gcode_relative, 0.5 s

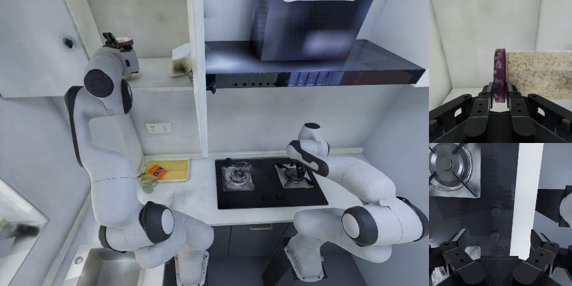R 321 -303 294, -2 -1 -100, -100 -4 2, 85. L 431 530 953, 98 17 -1, -1 1 -100, 17. Camera -384 201 1193, 73 -4 -68, -5 -100 0

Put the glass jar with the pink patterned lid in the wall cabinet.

T2 G91 G1 X-0.1 Y-0.4 Z0.1 A-0.1 B0.0 C0.0 S0.0
